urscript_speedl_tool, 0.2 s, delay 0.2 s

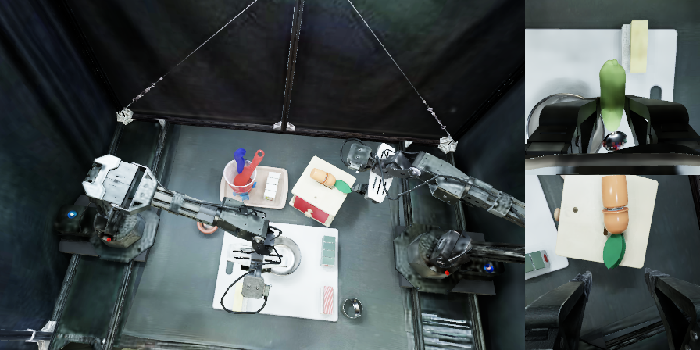R 276 841 400, -35 90 26, 35 -14 93, 52. L -4 930 173, -6 97 -22, -99 -3 10, 19. Camera 1056, 1 90 44, 100 -1 0

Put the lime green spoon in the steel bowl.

speedl(in_tool([0.000, 0.000, 0.000, 0.00, 0.00, 0.00]), a=5) # right
rq_move(41) # right
speedl(in_tool([-0.004, -0.008, 0.006, 0.00, 0.00, 0.00]), a=5) # left
rq_move(224) # left
